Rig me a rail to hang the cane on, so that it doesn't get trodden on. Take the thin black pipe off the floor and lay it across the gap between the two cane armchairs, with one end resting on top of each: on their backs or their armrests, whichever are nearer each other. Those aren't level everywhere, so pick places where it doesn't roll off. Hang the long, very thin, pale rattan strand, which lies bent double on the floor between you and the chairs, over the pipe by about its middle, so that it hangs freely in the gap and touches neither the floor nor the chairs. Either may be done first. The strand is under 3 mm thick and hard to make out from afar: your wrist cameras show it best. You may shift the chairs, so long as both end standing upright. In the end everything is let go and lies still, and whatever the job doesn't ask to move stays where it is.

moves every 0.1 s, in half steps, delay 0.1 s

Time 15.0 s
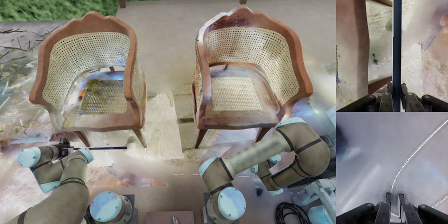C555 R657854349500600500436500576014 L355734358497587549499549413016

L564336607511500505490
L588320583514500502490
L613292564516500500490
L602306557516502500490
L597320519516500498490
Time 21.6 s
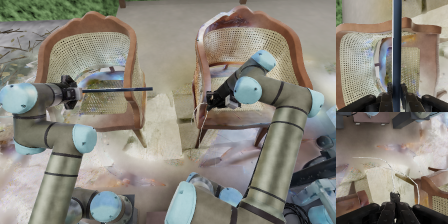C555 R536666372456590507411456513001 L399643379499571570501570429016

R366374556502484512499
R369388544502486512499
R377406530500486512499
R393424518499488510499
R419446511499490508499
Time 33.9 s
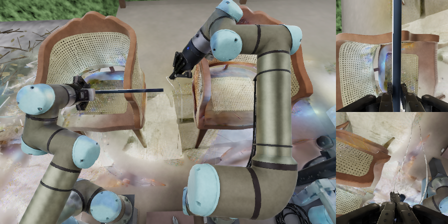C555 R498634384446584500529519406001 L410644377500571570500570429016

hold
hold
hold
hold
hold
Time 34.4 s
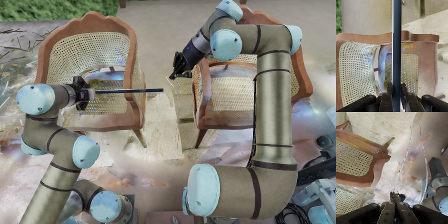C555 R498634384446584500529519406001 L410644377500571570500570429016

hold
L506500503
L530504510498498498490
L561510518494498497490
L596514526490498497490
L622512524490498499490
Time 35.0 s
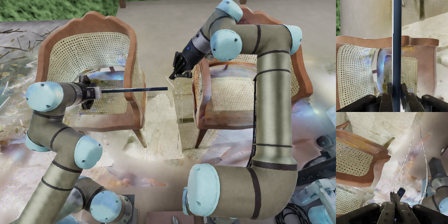C555 R498634384446584500529519406001 L417645379500573568502568427016

L646510521492496501490
L659504511
L665498500500498502490
L666490486504502503490
L656486477508502503490
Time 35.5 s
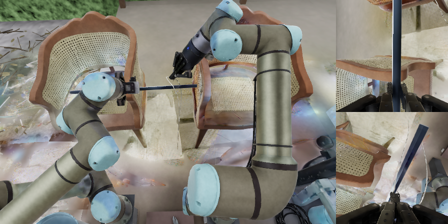C555 R498634384446584500529519406001 L451647382498576565503565424016

L638484472510504501490
L607486474512504498490
L568488481508504499490
L529494492
L508496499
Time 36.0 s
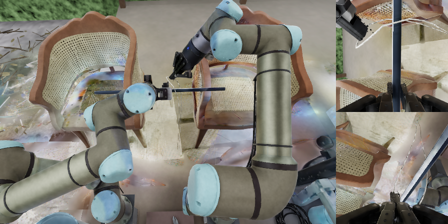C555 R498634384446584500529519406001 L476644377500571570501570429015

hold
hold
hold
hold
R500502500
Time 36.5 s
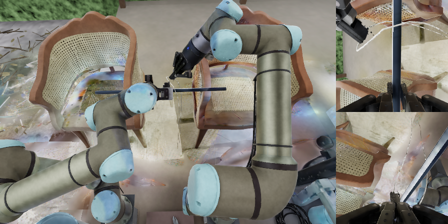C555 R498634384446584500529519406001 L477644377500571570500570429015

R500504500
R500506500
R502506500
R502504498
R500504498
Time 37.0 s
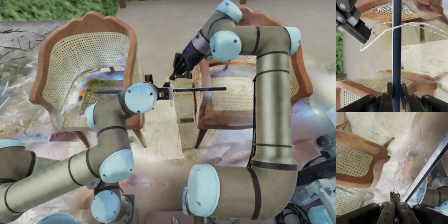C555 R498635384446584500529519406001 L477644377500571571500571429015

R500504500
R500504500
R502504498
R502502498
R500504498
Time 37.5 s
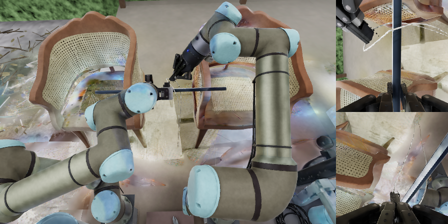C555 R498636384446584500529519406001 L477644377500571571500571429015

R500502500
R500504500
R502502498
R502502498500500500519
R502500498500500500519
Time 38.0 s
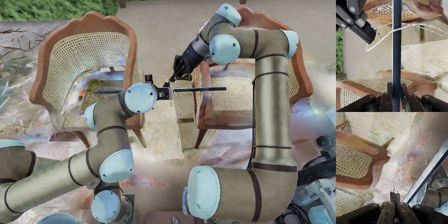C555 R498637384446584500529519406001 L477644377500571571500571429015

R500498500500500500518
R500498500500500500505
hold
hold
hold
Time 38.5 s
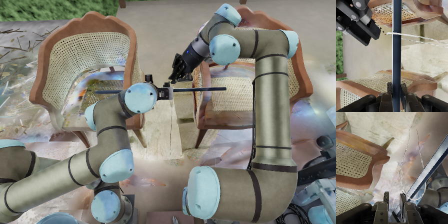C555 R498637384446584499530519406020 L477644377500571571500571429015

hold
hold
hold
hold
hold
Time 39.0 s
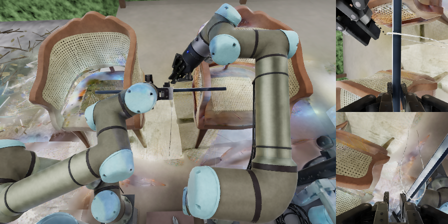C555 R498637384446584499530519406020 L477644377500571571500571429015

hold
hold
hold
R512496500
R542482497
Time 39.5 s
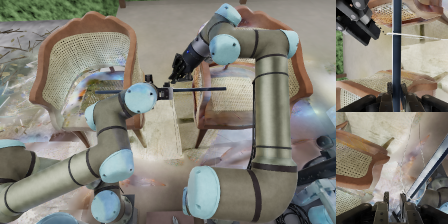C555 R498637384446584499530518406020 L477644377500571571500571429015

R581464489502500498500
R612446477
R626436461
R624430447
R613434437
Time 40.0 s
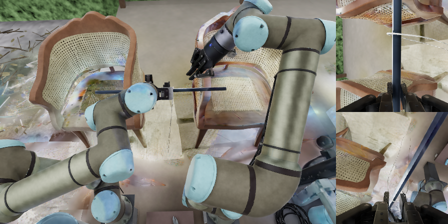C555 R519627379446584500530519406020 L477644377500571571500571429015

R590442436
R565454443498500502500
R537470461
R518486482
R505498495
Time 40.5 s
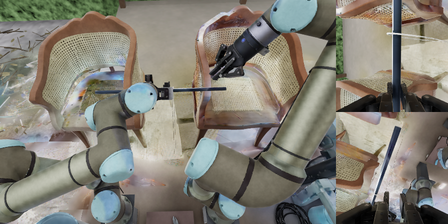C555 R536616367446584499529518406020 L477644377500571571500571429015

hold
hold
hold
hold
hold
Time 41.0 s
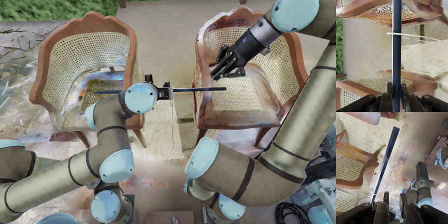C555 R536616367446584499530518406020 L477644377500571571500571429015

L503500506
L514496526
L526492559498498498490
L535490594
L535492629
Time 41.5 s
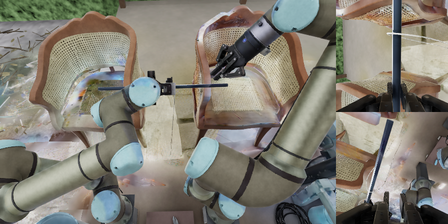C555 R536616367446584499530518406020 L480643383500571570501570429015

L527494658504500497490
L510498682508500497490
L487504691510500499490
L466510690512500502490
L454512669512500502490
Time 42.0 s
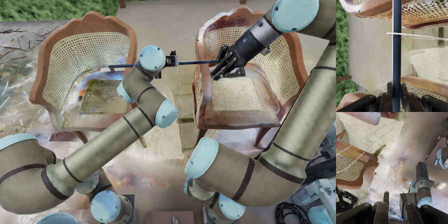C555 R536616367446584499530518406020 L483642421501568573502573432015

L451512636510500503490
L463508586506500503490
L483504539
L495500509
hold
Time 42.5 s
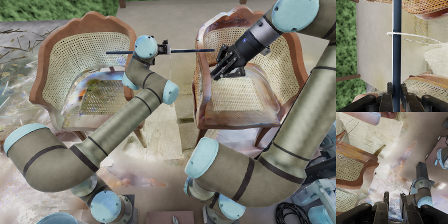C555 R536616367446584499530518406020 L475644444499564577500577436015

hold
hold
hold
L504496516502500498490
L520490558506500497490
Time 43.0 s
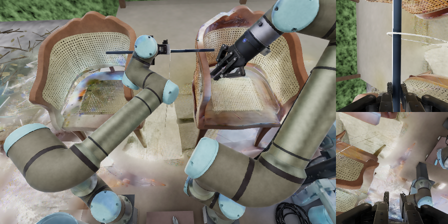C555 R536616367446584499530518406020 L475644444499563577500577437015

L538486620514500496490
L549490673520500497490
L545502708524500499490
L535518719526500501490
L518538713528500500490
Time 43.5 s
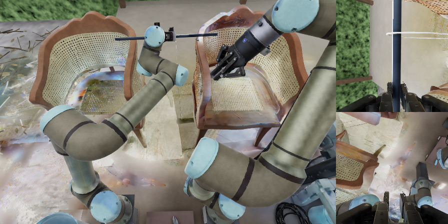C555 R536616367446584499530518406020 L484642477501553585502585447015

L502550685526500501490
L493552644520498501490
L492538590512498502490
L495520541
L497506510
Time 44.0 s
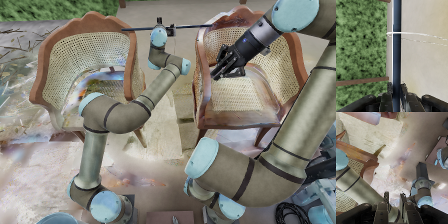C555 R536616367446584499530518406020 L484651511499538592502592462016

hold
hold
hold
hold
L500504500500500500520
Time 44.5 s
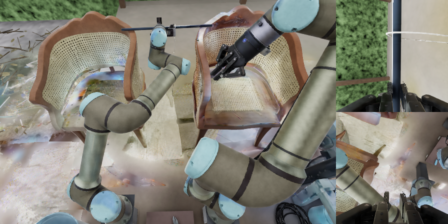C555 R536616367446584499530518406020 L484651512499538593502593462015

L500506500500500500520
L500508500500500500520
L500506500500500500511
L500508500
L500506500
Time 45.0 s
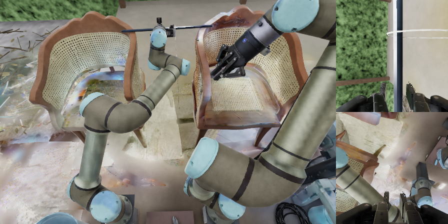C555 R536616367446584499530518406020 L484652512499538593502593463036

L500504500
hold
hold
hold
hold
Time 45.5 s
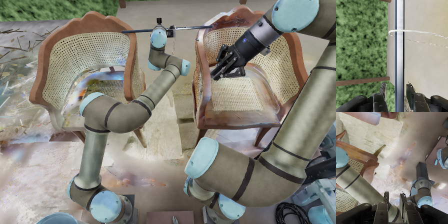C555 R536616367446584499530518406020 L484652512499537593502593463036

hold
hold
hold
hold
hold
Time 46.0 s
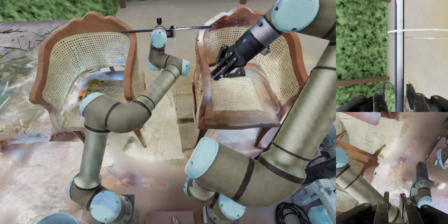C555 R536616367446584499530518406020 L484653512499538593502593462036

hold
hold
hold
hold
hold
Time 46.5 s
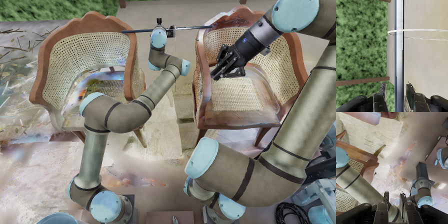C555 R536616367446584499530518406020 L484653512499538593502593462036

hold
hold
hold
hold
hold
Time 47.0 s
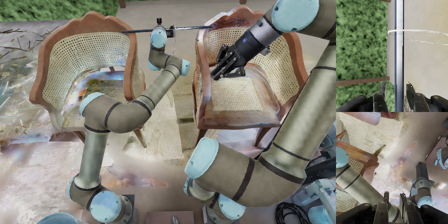C555 R536616367446584499530518406020 L484653512499538593502593462036

hold
hold
hold
hold
hold
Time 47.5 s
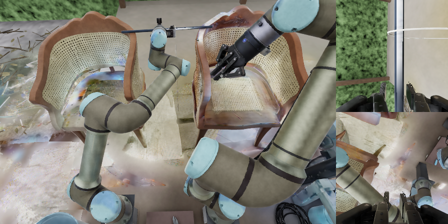C555 R536616367446584499530518406020 L484653512499538593502593462036

hold
hold
hold
hold
hold
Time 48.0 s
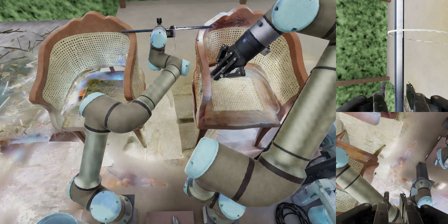C555 R536616367446584499530518406020 L484653512499538593502593462036

hold
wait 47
L504490483
L508468440
L509442386
L504428348
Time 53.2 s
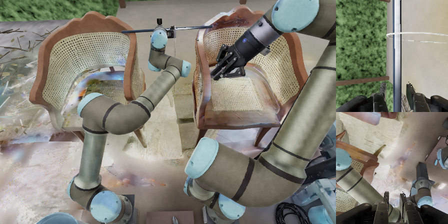C555 R536616367446584499530518406020 L485650506499538592501592462036

L496438349
L494458390
L495480446
L500492486
L502496498
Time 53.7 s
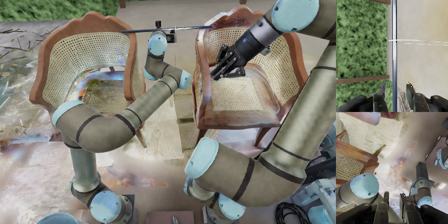C555 R536616367446584499530518406020 L484641482499538593501593462036

L502496500
L502496500
L502496500
hold
hold
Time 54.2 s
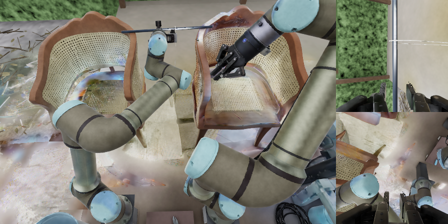C555 R536616367446584499530518406020 L484641482499538593502593462036

hold
hold
hold
hold
hold
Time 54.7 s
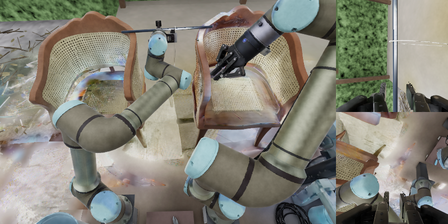C555 R536616367446584499530518406020 L484640482499538593502593462036

hold
hold
hold
hold
hold
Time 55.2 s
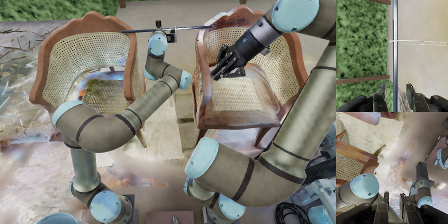C555 R536616367446584499530518406020 L484640482499538593502593462036

hold
hold
hold
hold
hold
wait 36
done
